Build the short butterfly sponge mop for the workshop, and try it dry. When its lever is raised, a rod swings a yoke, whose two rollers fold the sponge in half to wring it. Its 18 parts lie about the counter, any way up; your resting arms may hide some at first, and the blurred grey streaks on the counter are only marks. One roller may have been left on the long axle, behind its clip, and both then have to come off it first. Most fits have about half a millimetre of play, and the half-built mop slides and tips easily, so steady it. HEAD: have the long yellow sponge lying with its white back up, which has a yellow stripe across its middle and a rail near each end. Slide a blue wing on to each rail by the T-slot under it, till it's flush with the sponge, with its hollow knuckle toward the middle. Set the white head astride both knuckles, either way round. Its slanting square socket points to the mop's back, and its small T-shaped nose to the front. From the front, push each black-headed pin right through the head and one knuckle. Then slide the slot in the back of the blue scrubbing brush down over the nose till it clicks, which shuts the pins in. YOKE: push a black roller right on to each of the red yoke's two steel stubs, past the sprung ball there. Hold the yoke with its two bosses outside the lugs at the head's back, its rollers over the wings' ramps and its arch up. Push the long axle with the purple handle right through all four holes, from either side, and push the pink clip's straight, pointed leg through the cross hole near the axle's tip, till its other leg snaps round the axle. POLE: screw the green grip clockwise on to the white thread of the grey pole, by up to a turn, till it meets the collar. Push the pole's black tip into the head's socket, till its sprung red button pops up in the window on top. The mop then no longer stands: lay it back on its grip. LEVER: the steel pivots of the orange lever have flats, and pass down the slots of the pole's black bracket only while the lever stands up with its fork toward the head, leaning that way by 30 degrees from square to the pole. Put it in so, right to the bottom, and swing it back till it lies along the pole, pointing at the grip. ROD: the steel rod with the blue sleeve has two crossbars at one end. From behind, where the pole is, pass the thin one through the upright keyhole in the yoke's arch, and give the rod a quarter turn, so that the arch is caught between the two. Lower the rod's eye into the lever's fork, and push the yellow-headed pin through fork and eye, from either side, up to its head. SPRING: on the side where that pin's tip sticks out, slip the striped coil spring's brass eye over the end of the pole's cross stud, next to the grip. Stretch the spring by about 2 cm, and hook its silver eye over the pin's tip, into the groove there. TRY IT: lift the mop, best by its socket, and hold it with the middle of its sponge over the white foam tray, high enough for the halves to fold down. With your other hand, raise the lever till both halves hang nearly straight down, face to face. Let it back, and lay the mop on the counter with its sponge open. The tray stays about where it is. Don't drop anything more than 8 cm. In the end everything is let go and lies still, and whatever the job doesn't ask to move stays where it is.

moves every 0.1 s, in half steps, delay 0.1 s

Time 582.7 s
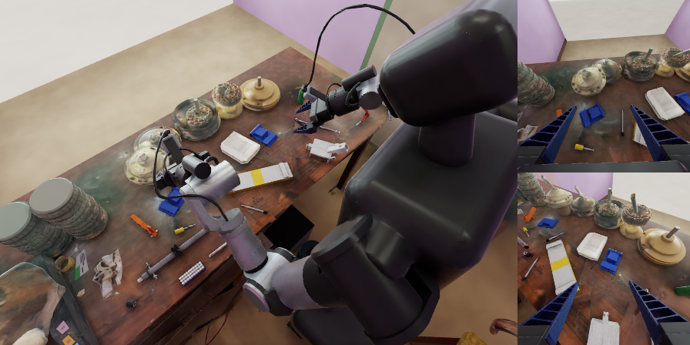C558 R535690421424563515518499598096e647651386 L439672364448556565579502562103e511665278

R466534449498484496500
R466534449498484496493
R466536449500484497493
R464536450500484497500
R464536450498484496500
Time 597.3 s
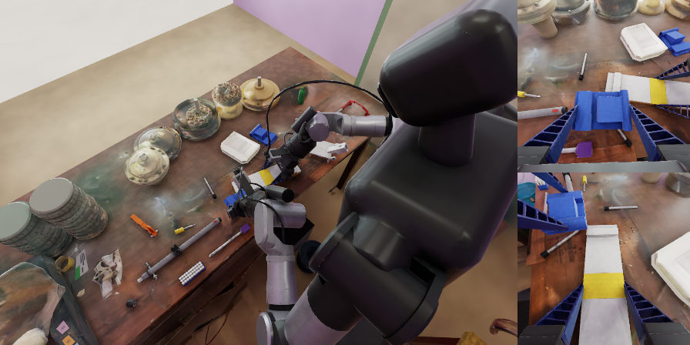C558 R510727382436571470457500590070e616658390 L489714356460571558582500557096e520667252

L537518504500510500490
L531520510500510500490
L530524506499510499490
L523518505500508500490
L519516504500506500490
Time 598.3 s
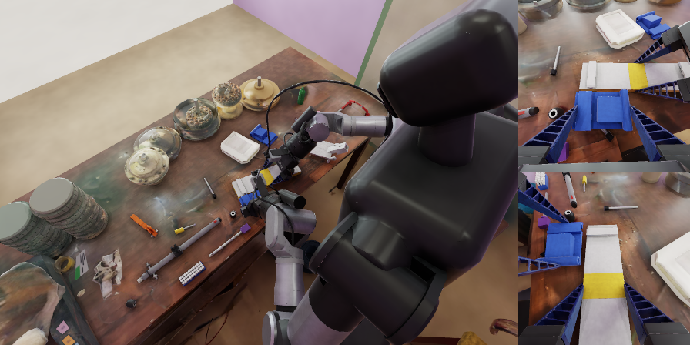C558 R510727382436571470457500590070e616658390 L501721359468571563589500545096e523668251

L508508500
L504504501
hold
hold
hold
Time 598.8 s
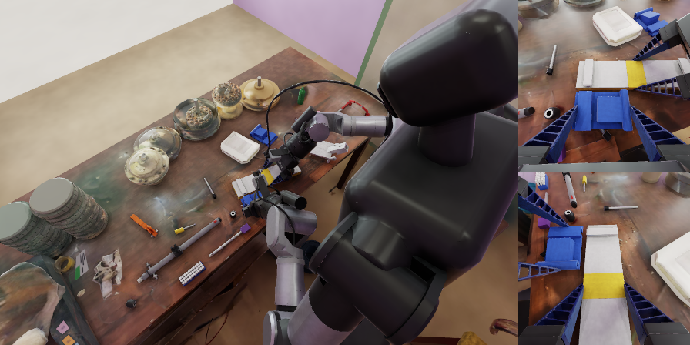C558 R510727382436571470457500590070e616658390 L502722359469571563590500544096e523668251

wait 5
L499498504500502500490
L497496509
L495494511
L493496510501502499490
L493496510
L490498507
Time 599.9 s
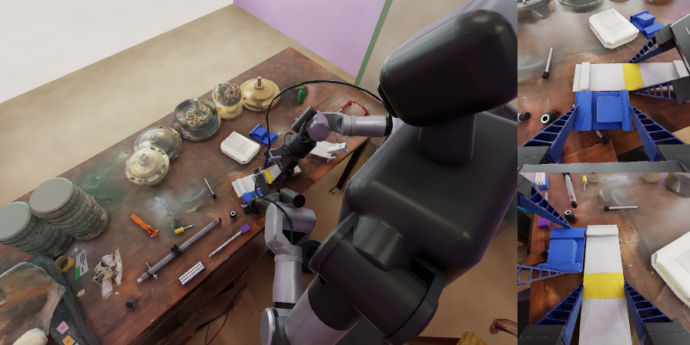C558 R510727382436571470457500590070e616658390 L503722362471571564591499542096e522668253

L490498510
L491498513
L500500500
R503500494 L500500500
R501500493
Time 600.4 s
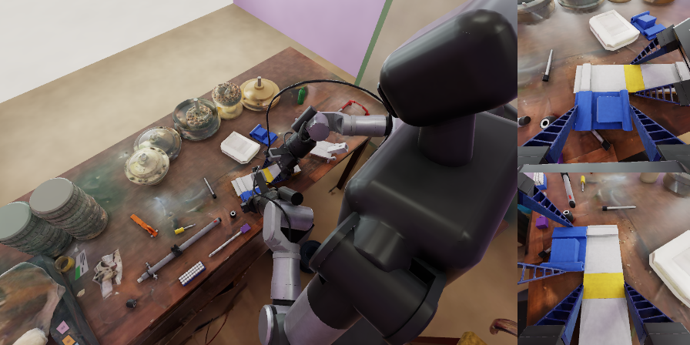C558 R510727383436571470458500591070e616658390 L502722363470571564591500542096e521668254

R501500496
R501500496
R501500496
R501500496
R501500496
R501500496
R501500496 L499498499
R501500496 L497496497
R501500496 L496496502
L495496506
L492496512
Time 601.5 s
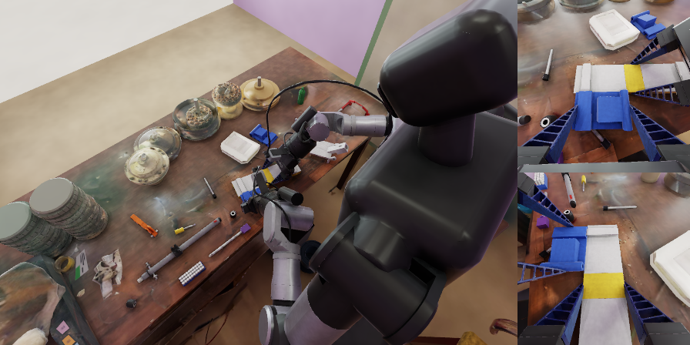C558 R510727382436571470458500591070e616658390 L502722363471571564591499542096e521668254

L491498516
R500502494 L489498517
R501502490 L486496517
R501502487 L500500500
R501502484 L500500500500500500490
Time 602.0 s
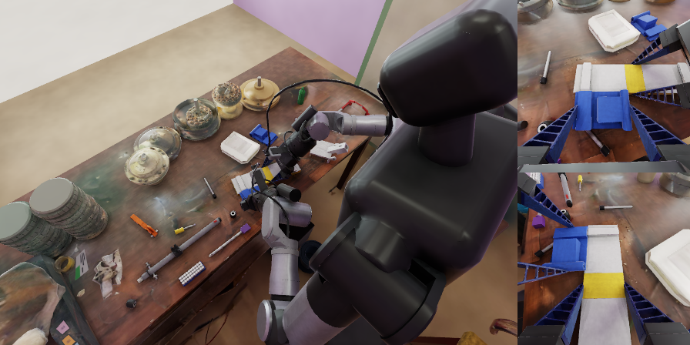C558 R510727384435571472459499591070e616658390 L501722365471571564591499542096e520668257

R501500484
R501500487 L499498504
R501500487 L499498504
R501500487 L497498503
R501502487 L499496499499502499490
R501502487 L500496494494502497490
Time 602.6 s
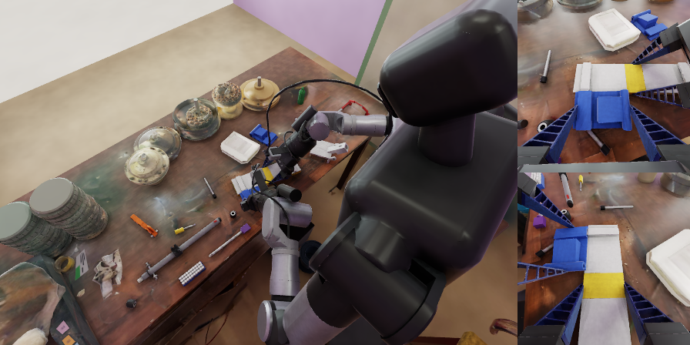C558 R510727384435571471459499591070e616658390 L501722365471572563591499542096e520668257

R501500487 L501496493493502496490
R500500489 L501496493493502496490
R500500492 L501494493
R500500494 L501492493
L500494497
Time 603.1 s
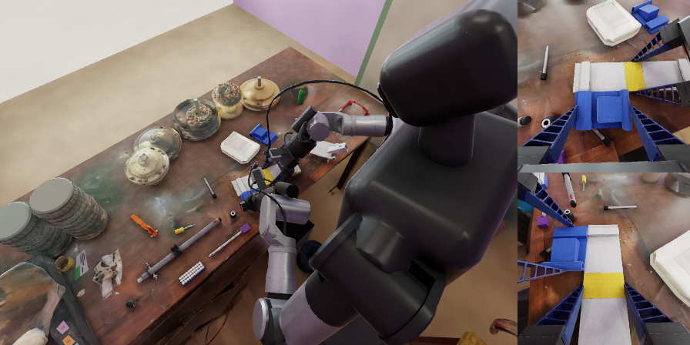C558 R510727382436571470457500590070e616658390 L502722363474576559591499541096e518668257

L500496500
hold
hold
hold
L499496501
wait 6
L496500496497500500490
L497502492496498499490
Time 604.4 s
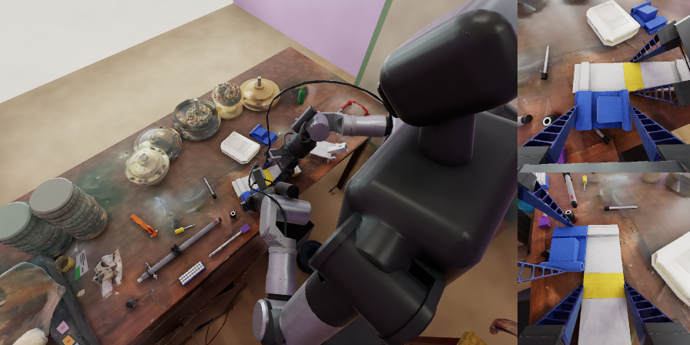C558 R510727382436571470457500590070e616658390 L502721362474576559591499541096e518667257

L498502493
L500502497
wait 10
L500502500
L500504503497498500490
L499502507
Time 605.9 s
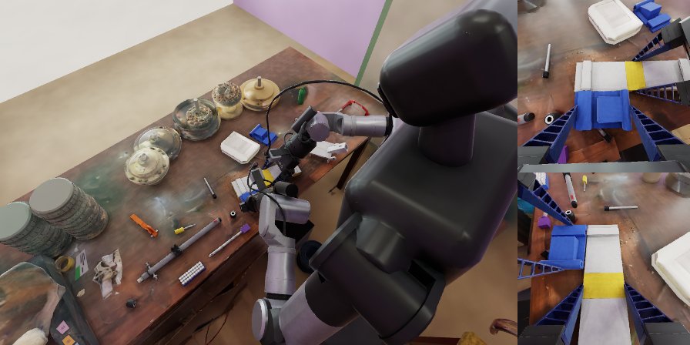C558 R510727382436571470457500590070e616658390 L502722361474578558591500542096e517667257

L496498510
L495500509
L495500511
L496498510
L495498511
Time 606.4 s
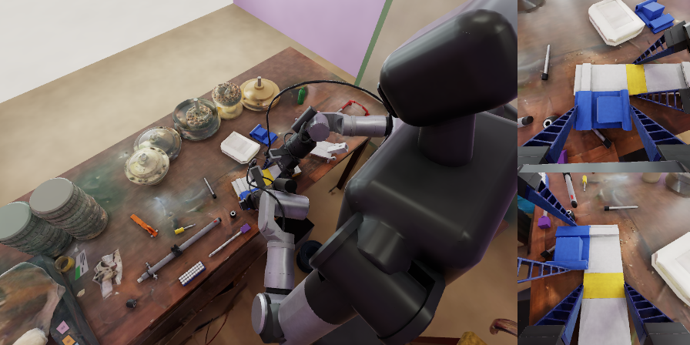C558 R510727382436571470457500590070e616658390 L501722364473578557591500543096e517668260

L493500513
L495500511
L495498511
L493498513
L495500511
